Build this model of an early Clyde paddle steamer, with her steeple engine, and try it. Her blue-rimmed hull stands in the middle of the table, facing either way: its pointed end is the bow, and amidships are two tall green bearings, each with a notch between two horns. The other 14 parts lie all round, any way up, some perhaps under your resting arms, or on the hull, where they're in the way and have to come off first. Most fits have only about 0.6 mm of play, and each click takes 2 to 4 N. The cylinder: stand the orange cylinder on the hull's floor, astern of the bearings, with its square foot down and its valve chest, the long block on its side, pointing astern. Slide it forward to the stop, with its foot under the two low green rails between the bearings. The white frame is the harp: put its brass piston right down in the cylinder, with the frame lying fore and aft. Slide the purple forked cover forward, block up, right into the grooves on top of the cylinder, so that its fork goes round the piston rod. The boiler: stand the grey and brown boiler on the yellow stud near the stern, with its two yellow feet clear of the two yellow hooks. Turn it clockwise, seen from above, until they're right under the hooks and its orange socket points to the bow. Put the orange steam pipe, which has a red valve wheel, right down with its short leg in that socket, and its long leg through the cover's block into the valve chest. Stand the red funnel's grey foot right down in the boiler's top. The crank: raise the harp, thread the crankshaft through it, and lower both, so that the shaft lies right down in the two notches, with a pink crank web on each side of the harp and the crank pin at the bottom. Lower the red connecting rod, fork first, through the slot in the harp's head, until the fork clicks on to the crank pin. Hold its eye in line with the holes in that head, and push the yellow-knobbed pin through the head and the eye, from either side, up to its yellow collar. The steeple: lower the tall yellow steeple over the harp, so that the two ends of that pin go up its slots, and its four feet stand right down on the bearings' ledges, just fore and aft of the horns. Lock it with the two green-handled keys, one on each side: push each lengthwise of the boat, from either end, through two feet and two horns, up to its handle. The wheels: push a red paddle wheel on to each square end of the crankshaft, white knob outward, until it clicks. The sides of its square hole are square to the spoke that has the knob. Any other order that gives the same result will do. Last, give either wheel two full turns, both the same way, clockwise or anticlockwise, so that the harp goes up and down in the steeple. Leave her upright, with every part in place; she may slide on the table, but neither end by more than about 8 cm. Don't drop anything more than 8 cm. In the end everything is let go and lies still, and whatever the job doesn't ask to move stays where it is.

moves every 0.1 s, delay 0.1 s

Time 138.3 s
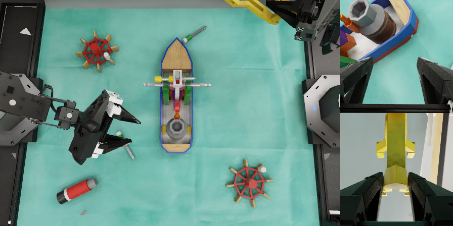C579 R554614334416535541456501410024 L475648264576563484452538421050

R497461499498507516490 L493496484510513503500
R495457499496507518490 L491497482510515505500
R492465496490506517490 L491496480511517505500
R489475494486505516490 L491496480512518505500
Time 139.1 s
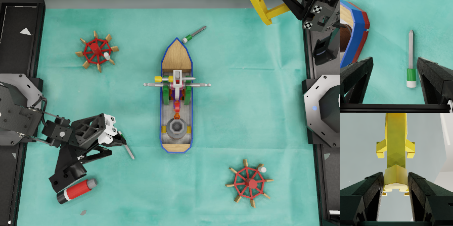C579 R549600330413518546451463421024 L464651254557580480422546458050

R485496491479502510490 L491496480510518505500
R485496492479503509490 L491497481510519505500
R485495492479503509490 L491498482510519506500
R485496492478503509490 L491499482510518506500
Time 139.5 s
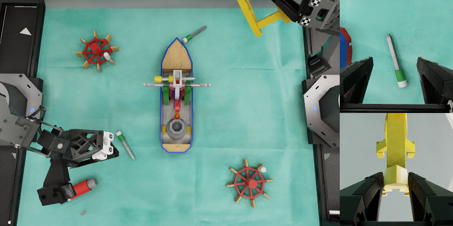C579 R544600326412520544454439436024 L459652249545587480411542483050

R485496492478503509490 L490499481510518506500
R485496491478503508490 L490499481510519507500
R485496491477503508490 L491499482510519507500
R485496490477503507490 L491499482510519507500
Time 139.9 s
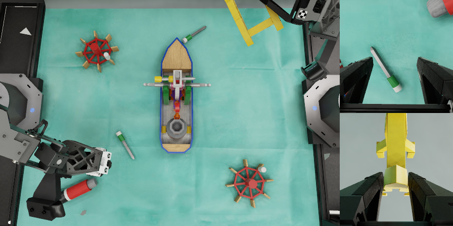C579 R539600322412523541460418460024 L453653243530594484406532513050

R485496491477504506490 L491500482510519507500
R485496491477504506490 L491499482509520506500
R485496491477504506490 L491499483509520507500
R485496490477504506490 L491499482509519507500
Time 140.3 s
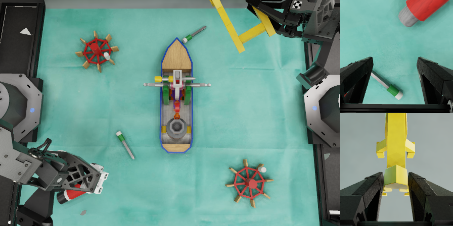C579 R534600318412529539464408487024 L449655238517598491410519539050

R485496490477505505490 L491499483509519507500
R484496489477505504490 L490499482509519507500
R485496489477505504490 L491499482509519508500
R485496489477505504490 L490500483509520508500
